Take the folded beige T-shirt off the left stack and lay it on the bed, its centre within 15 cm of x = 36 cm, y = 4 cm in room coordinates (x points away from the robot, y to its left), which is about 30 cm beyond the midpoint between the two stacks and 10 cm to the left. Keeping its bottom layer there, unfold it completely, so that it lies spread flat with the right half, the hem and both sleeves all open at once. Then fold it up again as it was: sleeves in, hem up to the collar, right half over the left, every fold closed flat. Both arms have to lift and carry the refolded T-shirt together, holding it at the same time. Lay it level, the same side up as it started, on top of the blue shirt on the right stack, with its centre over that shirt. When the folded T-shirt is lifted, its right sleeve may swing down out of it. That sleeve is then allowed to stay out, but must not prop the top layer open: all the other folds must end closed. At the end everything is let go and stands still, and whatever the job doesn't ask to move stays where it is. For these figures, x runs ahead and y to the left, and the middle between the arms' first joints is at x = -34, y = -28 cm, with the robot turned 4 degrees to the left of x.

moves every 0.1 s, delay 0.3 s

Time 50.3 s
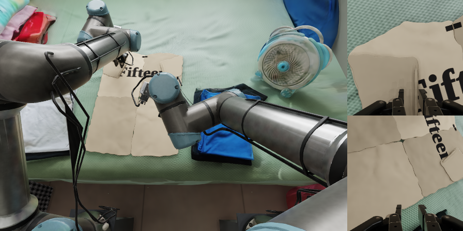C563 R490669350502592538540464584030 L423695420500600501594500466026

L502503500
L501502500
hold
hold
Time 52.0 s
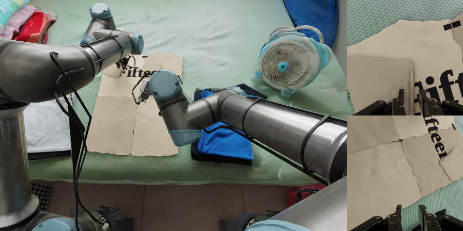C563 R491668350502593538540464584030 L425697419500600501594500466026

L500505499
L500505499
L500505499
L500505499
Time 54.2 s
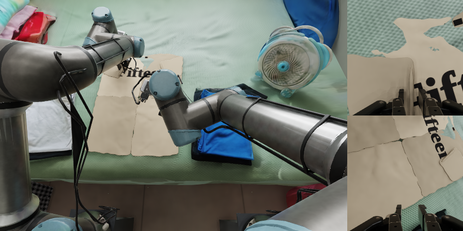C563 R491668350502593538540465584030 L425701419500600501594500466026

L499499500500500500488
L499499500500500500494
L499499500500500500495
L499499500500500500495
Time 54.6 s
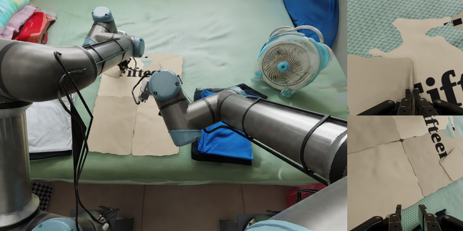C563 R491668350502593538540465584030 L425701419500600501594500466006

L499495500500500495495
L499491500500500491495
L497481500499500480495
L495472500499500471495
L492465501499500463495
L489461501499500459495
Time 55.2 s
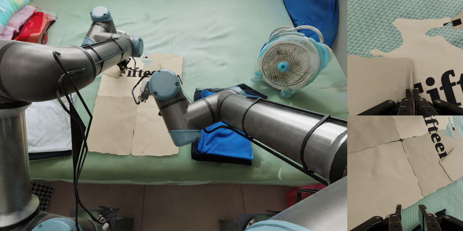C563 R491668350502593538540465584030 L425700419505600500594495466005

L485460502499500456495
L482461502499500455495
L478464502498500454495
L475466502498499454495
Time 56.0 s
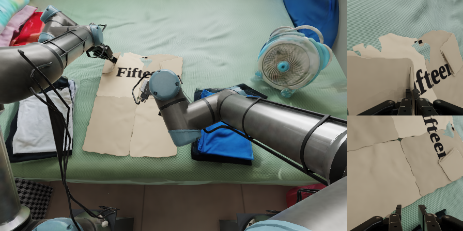C563 R491668350502593538540465584030 L418684419567574497569436467005

R498502507499503501500 L463483504499498456495
R497504514498506502500 L464487504498498458495
R494509529495512503500 L469491504499498466495
R492513543493518504500 L475494503499498473495
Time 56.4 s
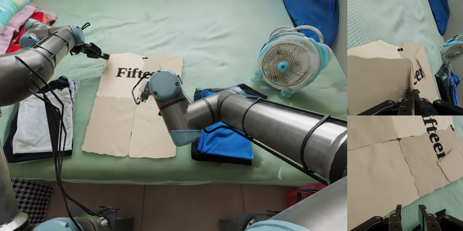C563 R491668350502593538540465584030 L411678419590543495540414468005

R490516554491522505500 L482496502499498481514
R488518560490525505500 L488498500500498488507
R487519564489526506500 L495499499498498501519
R487520565489527506500 L501500499497498512519
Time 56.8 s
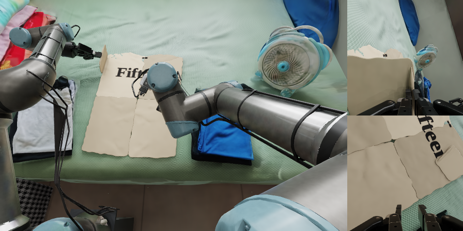C563 R489670356503594535548468582030 L405676420598521496518407469005

R487520566489527506500 L504501499495497522520
R487520566489528506500 L507498499495496529522
R487520566489528506500 L509499499493493535522
R487520566489528505500 L508500499492489539521
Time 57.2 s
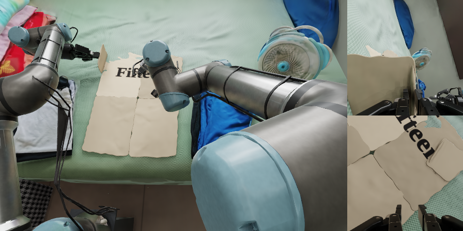C563 R486674371505597525566478572030 L403677420598518497516406471018

R488521566489527505495 L507503500490485541517
R488521566489527505495 L505505501489482542516
R488521563490526505495 L501509502489478541510
R489521560490524505490 L497512503488475539508
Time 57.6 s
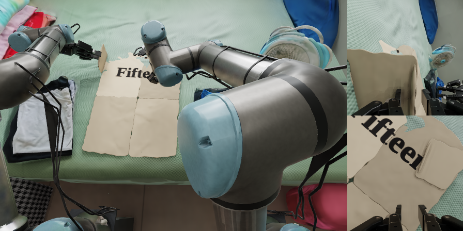C563 R482680388505599514583488554030 L405677419588547498546414479044

R491522554492521505500 L490515503488472535500
R493523548493518504500 L484517503488469530500
R496524539495513503500 L473515503491474522493
R498525532496509502500 L464513503494479515494
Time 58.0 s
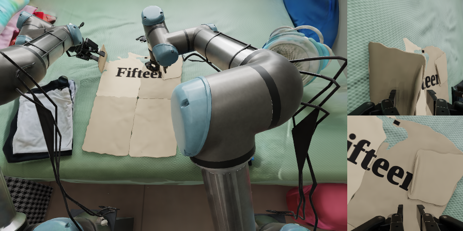C563 R479684403503600505593496537025 L405681420567574506574433498053

R500526526497505501505 L457510504497487508488
R501526522498503501505 L452508505499492502488
R501522517499501500505 L456506507500496497488
R501518513500501500505 L462506508501498494489
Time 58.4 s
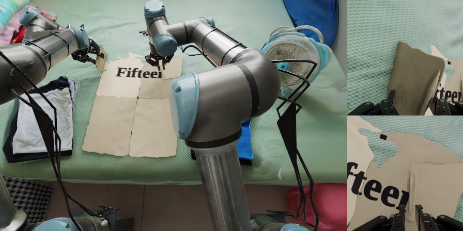C563 R478689412501600501596499527020 L400684420552585511583447517050

R501513508 L474504506501499494494
R501508505 L483503504501500495495
R501505503 L491502502
R501503502 L495501501
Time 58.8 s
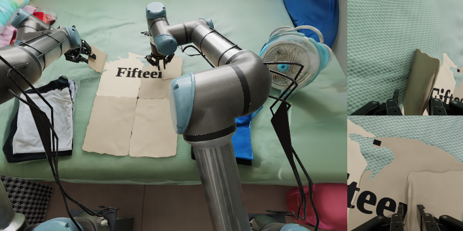C563 R478695416500600500597500526025 L389686422552584514581446521036

R501502501 L498501501
hold
hold
hold
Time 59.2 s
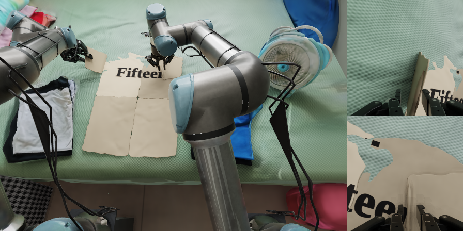C563 R478696417500600500597500526025 L386686422554583514580444521036

hold
hold
hold
hold
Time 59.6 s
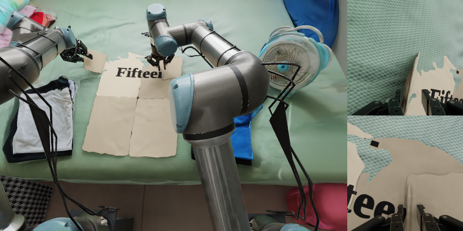C563 R478696417500600500597500526025 L386686423555582514580443521036

R500501499
R499502499
R499503498
R499504497500501500500
R499504497
R499504497
R499503498
R498502498
R498502497499501500500
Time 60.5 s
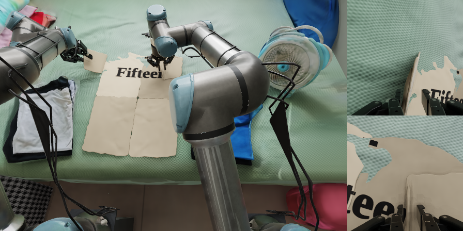C563 R478697417500600500597500525025 L386686423555583514580444521036

R498503497
R497504496
R497504496500501500500
R497504496
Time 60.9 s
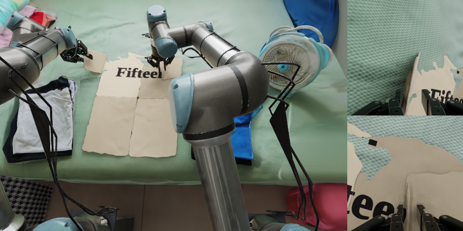C563 R478698416500600500597500524025 L386686423555583514580444521036

R497503497
R498503497
R498502498
R498502499
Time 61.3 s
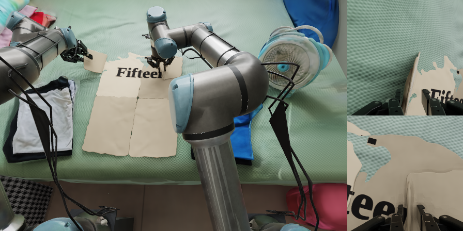C563 R478699416500600500597500523025 L386686423555583514580444521036

R498502499
R498503499
R499504499
R499505499
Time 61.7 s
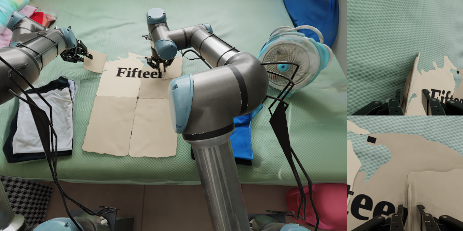C563 R478699416500600500597500523025 L386686423555583514580444521036

R499505499
R499505499
R499505498
R500500500
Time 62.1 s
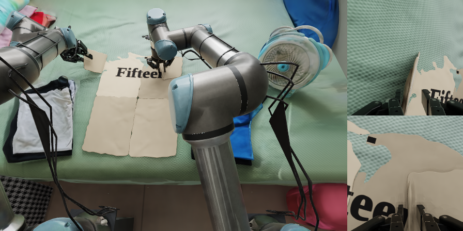C563 R478700416500600501597500523025 L386686423555583514580444521036

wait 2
R500498499
hold
R500499499500500500475
R500500500500500500475
R500501500500500500475
hold
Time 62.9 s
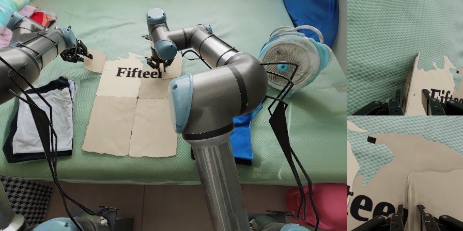C563 R478700416500600500597500523025 L386686423555583514580444521036

R499501500500500500489
R499501500500500500493
R499501500500500500493
R499501500500500500494
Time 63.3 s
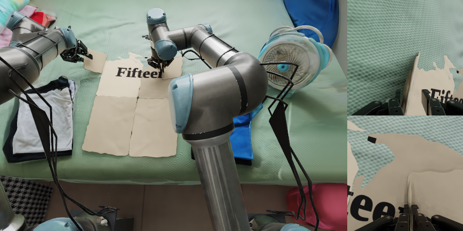C563 R478700416500600500597499523006 L386686423555583514580444521036

R500497500501500505494
R500492500501500509494
R501483499502500520494
R503473499502500529494
R507465500503500537494
R510460500503500541494
R514459499504500544494
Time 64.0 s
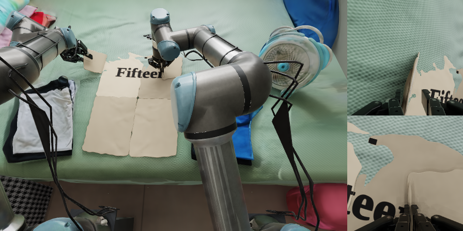C563 R478699416493600501597507523006 L386686423555583514580444521036

R517458499504500545494
R521460499505500545494
R524461498505500545494
R528464498505500545494
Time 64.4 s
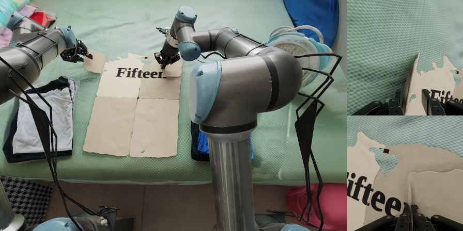C563 R480690416457590503588541523006 L386686423555583514580444521036

R530467498504500545494
R533471498504501546494
R535474498504501546494
R536480498504501544494
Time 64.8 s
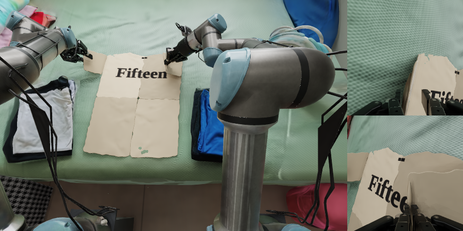C563 R485682415427568505567570525006 L386686423555583514580444521036

R536483499504501542494
R531488500503501534494
R525491501502502527494
R518494502502502517514
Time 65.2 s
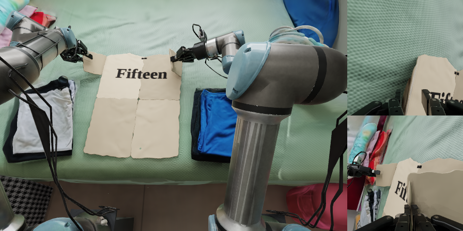C563 R492677414409540506540587527006 L386686423555583514580444521036

R512496502501502510506
R506498501498502498517
R502499501496503488517
R500500500493503479519
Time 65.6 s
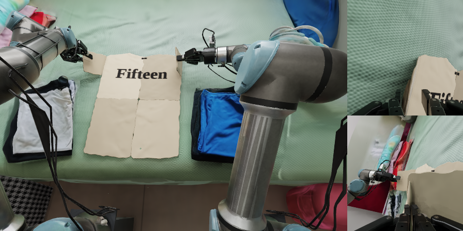C563 R498675414402517507518594529006 L386686423555583514580444521036

R498498500491504472522
R495499500489507467523
R495500501487511463522
R496503502486515461518
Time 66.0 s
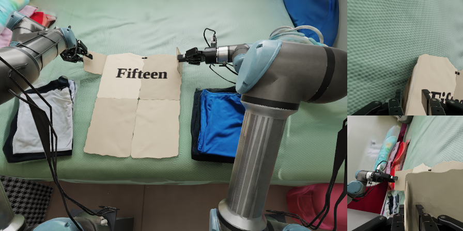C563 R499676414404526507527593525023 L386686423555583514580444521036

R497505503485518460516
R500509503484522461509
R503512502484524463508
R510515502484528467500
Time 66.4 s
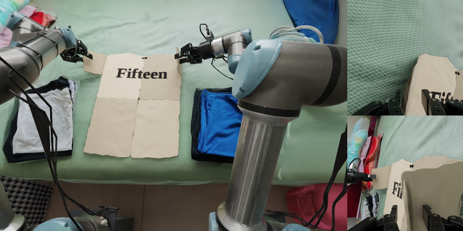C563 R498677414415552509552584513044 L386686423555583514580444521036

R516516501484531472500
R527514500488526479494
R536512498491520486494
R544509498496513493488
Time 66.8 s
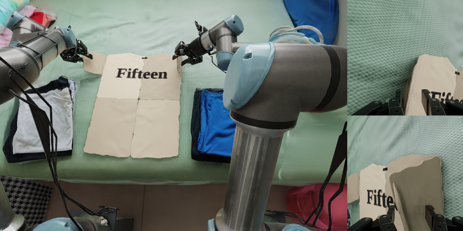C563 R499681414440579515578561487052 L386686423555583514580444521036

R548507499499507498488
R546505501501504503488
R539503503502502506489
R527501503502501506494
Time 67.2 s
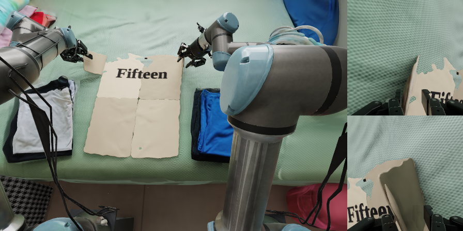C563 R506684413451586517581551471047 L386686423555583514580444521036

R517499503502500504495
R510500502
R505500501
R503500500
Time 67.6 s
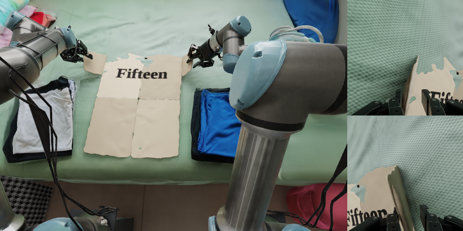C563 R515685414449584519578554469035 L386686423555583514580444521036

hold
hold
hold
hold
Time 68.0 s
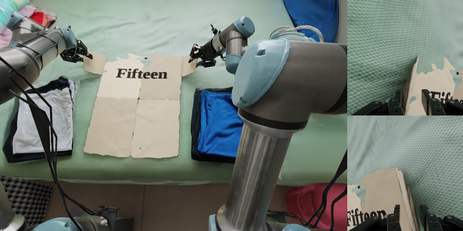C563 R517685414448583520577556470035 L386686423555583514580444521036

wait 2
R504503500501499503500 L496503499501500498500
R508508501502498506500 L492507498501500496500
R514515501504498509500 L486513498503500490500
R518523500504498512500 L481520497504500486500
R518527499504498512500 L480523498505500481500
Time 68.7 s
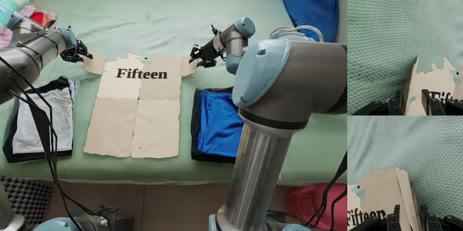C563 R517685414447582520577557471035 L386686423555582515580443520036

R517528499504499511500 L480525498506500477500
R513526498503499509500 L483522498505500478500
R510523498502500506500 L486519499505500480500
R507519499501500504500 L490515499504500484500
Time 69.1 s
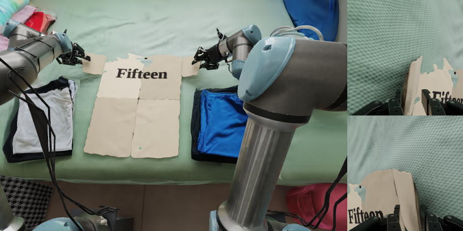C563 R521689414440577522573564474035 L382690422563576517573435519036

R505515499501500503500 L493512499503500488500
R503511499 L496508499502500492500
R502507499 L497506499501500495500
R501505499 L498504500
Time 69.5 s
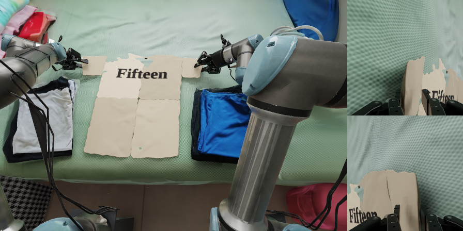C563 R524694414436573523569568475035 L379694422575563519561423515036

R500504499 L499503500
R500503500 L499502500
R500503500
R500502500
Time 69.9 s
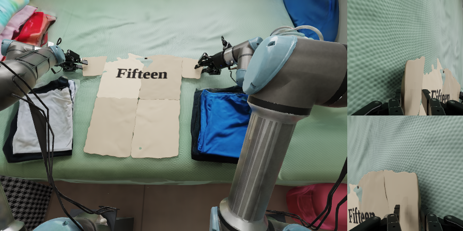C563 R524696414435572523568569476035 L378696422578559520557419514036

hold
hold
hold
hold
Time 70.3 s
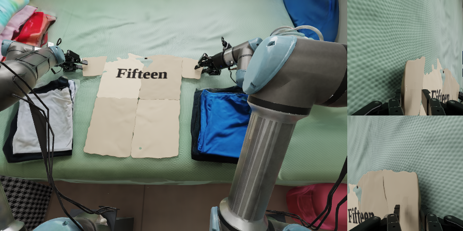C563 R524697414435572523568569476035 L378696422578559520557419514036

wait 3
R498492500499500499500 L503494500498500507500
R495484500499500497500 L506488500497500514500
R488472501497500492500 L515477501494500523500
R480463502496500487500 L522467501493500530500
R470460503494500483500 L530463501493500531500
R464459503493500480500 L536461501493499530500
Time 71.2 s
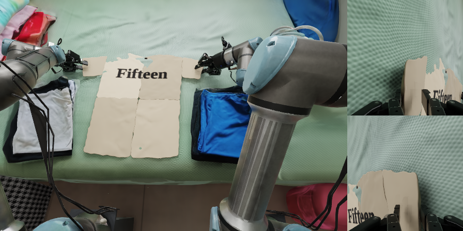C563 R524696414435573523568569475035 L378696421576563519561422516036

R457462502493500480500 L542463499494499526500
R453465501493500480500 L546466497495499523500
R449472500494500480500 L550472496495500521500
R446478500494500480500 L553477496496500521500
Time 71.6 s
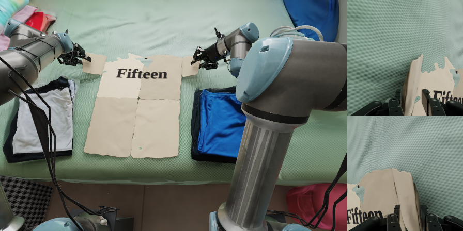C563 R518687415445581519576558472035 L385689422558580514578440520036

R444486501493500480506 L555485496495500521506
R442493502493500479506 L556492497495500522506
R447507498493500480519 L551504494495500521519
R453518495493500481519 L545515492496500520519
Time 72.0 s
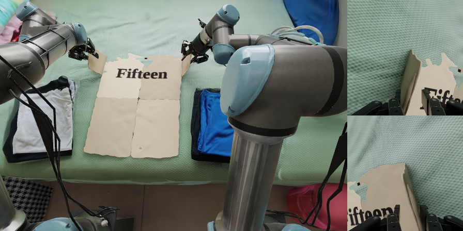C563 R507681415459590514585543469035 L396682421542590510587457523036

R468528490495500484528 L530525489497500516529
R483535486496499487528 L516532486498500513528
R486541487497499491531 L512538488499500509531
R486546489498500494529 L513543489499500506529
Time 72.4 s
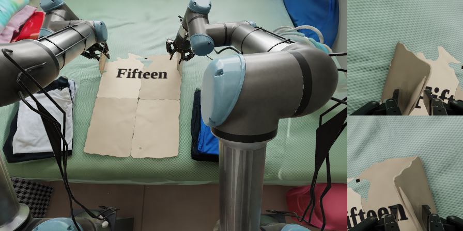C563 R493682415476597508591525467052 L410684419524597506594475525053

R481539493498500495517 L518537492499500505516
R476531495498500495515 L523531494498500505514
R476519498498500496500 L523518496499500504500
R477508500 L522508497
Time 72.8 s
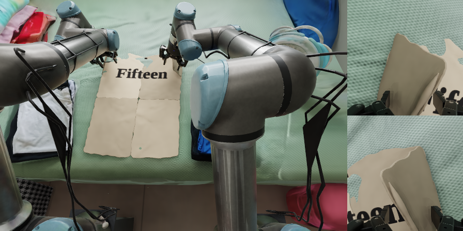C563 R490691412484598506593517467082 L413693417517598505595482525082

R484504499 L516503498
R489501499 L511501498
R494501499 L506500499
R496501499 L504499499
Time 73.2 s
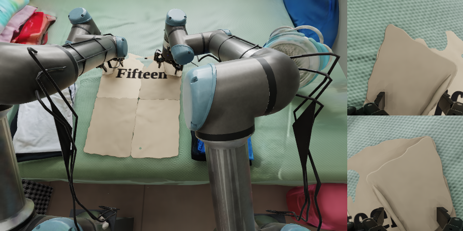C563 R485695412487599504593514466084 L418697416514599504596486525084

R498501499 L502499500
R498501499 L502498500
L501498500
L501498500
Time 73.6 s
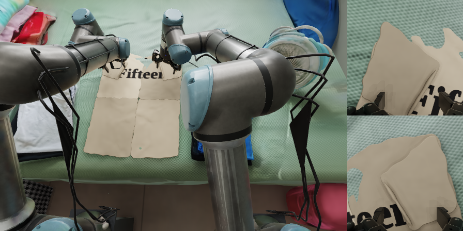C563 R483695412487599504593514466084 L419697415513599504596486525084

hold
hold
hold
hold
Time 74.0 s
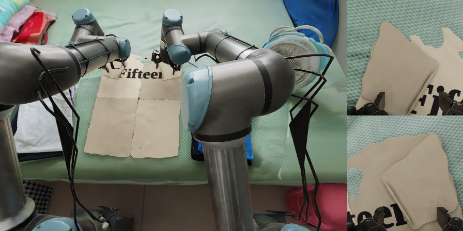C563 R483695411487599504593514466084 L420697415513599504596486525084

hold
R501488496501499500500
R501476491501498499500
R501466478503492495500 L499498500
R501457466505486492500 L499495500
R501463451507478487495 L500488500
R501471439509470482495 L500481500
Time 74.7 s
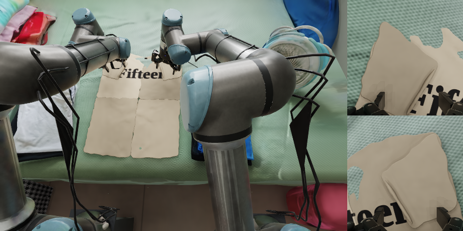C563 R483694411487599504594513467084 L420697415513599504596486525084

R502479431511465479492 L504477501
R502485426512461477492 L507475501
R503489423513459475493 L515477501499500501493
R503491421513458475494 L523480500499500501493
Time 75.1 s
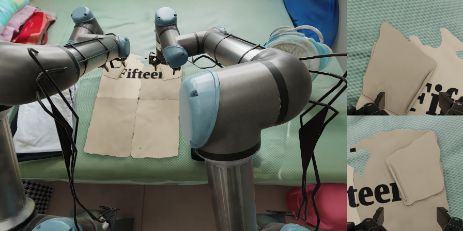C563 R483685398498600509599503487079 L420694415513599504596486525084

R503491421513458474493 L533485500499500502486
R503491420513458474494 L541488500499500503486
R503491421513458474493 L549492500499500504484
R503491421514458474494 L554495500499500504485
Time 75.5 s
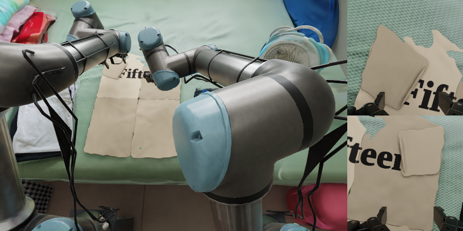C563 R484683380513597522596483520073 L424689415513599503596487525078

R503491421514458475494 L558497500499500504482
R502491420514458475494 L560499499499500504483
R502491420513458475494 L561500499499499505482
R502491420513458474494 L562501499499499505483
